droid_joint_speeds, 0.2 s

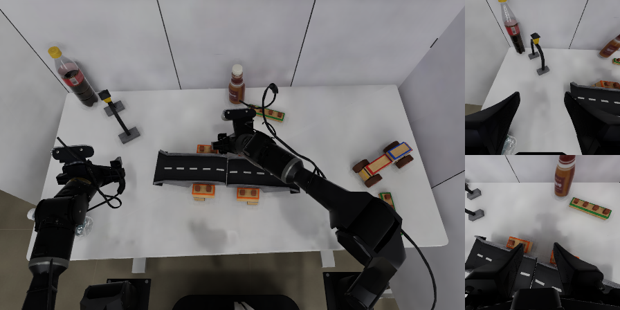R joints 43 109 -88 -19 39 45, 398 7 120, 54 27 -80, 19 -96 -19, 55. L joints 5 56 -45 2 33 -2, 302 334 192, 74 7 -67, 8 -100 -1, 79. Camera 2 13 852, 43 -1 -90, -2 -100 0

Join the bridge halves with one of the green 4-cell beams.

[-0.15, 0.23, -0.38, -0.18, 0.24, 0.13, 0.44, -0.03, 0.00, 0.01, 0.04, -0.01, -0.05, 0.20]
